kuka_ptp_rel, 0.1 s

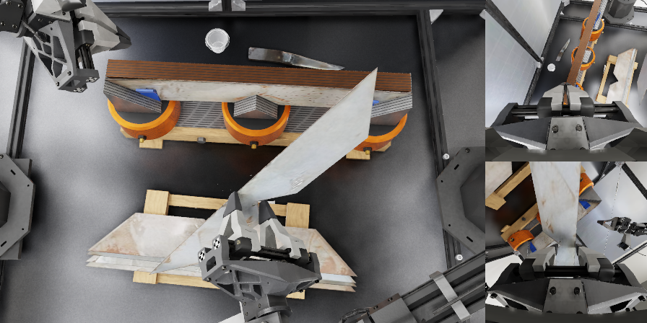R joints 27 27 -10 -63 101 -27, -38 -25 247, 91 17 -37, 11 78 62, 43. L joints 38 -22 29 -16 44 31, 197 149 265, 24 -62 -75, -96 -27 -8, 0. Camera -129 -23 805, 26 1 -97, -1 -100 -1

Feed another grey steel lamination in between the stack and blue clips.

R: PTP_REL {A1 -0.82, A2 0.56, A3 0.59, A4 -0.97, A5 0.80, A6 4.14}
R: GRIP(30.2)
